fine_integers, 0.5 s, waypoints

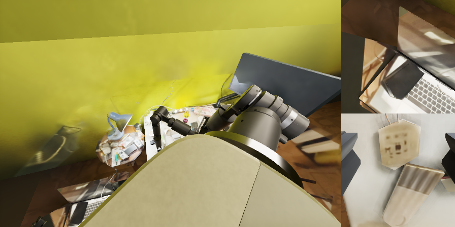R 439 -304 56, 0 0 -100, 79 -61 0, 56. L 596 409 98, 74 1 -68, 1 -100 0, 78. Base. Head -49 46. Camera 98 -46 876, 46 -52 -72, -75 -67 0
43938,-30379,5567,28164,13880,-16,5589,59591,40857,9751,-28680,-107,-12629,7760,0,0,0,-8511,7996

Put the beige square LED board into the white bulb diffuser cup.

43642,-30679,1375,28028,14137,-26,5710,59587,40865,9751,-28683,-80,-12636,7760,-1,0,0,-8502,7987
